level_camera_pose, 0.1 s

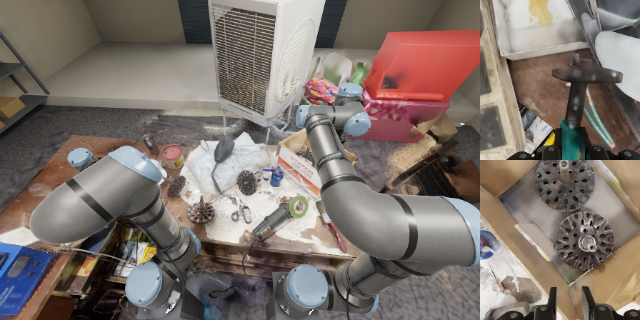R 374 687 638, 0 100 0, 100 0 -1, 26. L -626 857 544, -9 99 14, 85 0 53, 19. Camera 955, -1 76 65, 100 1 0
R593672409500600500600500499026 L343714386491599514585500553019

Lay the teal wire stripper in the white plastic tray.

R594672409500600500600500499026 L326716399487599508567503574000
